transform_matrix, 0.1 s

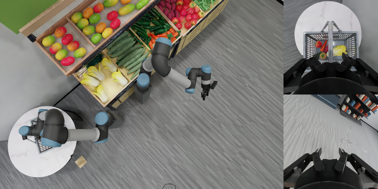R -502 -549 504, -64 31 -71, -4 90 43, 64. L 358 811 329, 9 23 -97, 93 -36 0, 84. Camera -286 42 1839, 15 -14 -98, -69 -72 0
right matrix: -0.770 -0.036 -0.637 -0.502 -0.297 0.904 0.307 -0.549 0.565 0.425 -0.707 0.504; gripper: 0.064
left matrix: 0.345 0.935 0.086 0.358 0.905 -0.356 0.233 0.811 0.249 -0.003 -0.969 0.329; gripper: 0.084

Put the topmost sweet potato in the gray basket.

right matrix: -0.770 -0.037 -0.637 -0.502 -0.296 0.904 0.307 -0.549 0.565 0.425 -0.707 0.504
left matrix: 0.344 0.935 0.091 0.360 0.902 -0.356 0.244 0.813 0.260 -0.002 -0.966 0.349; gripper: 0.085
